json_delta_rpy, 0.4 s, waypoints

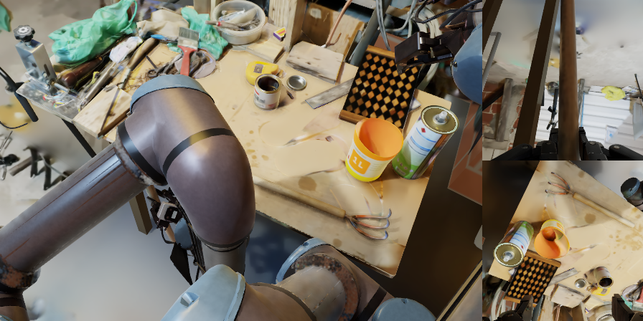R 374 -364 407, 46 4 -89, 0 100 4, 87. L 479 142 -182, 61 72 -32, -78 61 -11, 24. Camera -117 -13 861, 57 -8 -82, -5 -100 6

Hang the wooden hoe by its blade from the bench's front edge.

{"left": {"position": {"x": 5.6, "y": -2.7, "z": -5.7}, "rotation": {"roll": -0.2, "pitch": -0.3, "yaw": 0.6}, "grip": 0.00}}
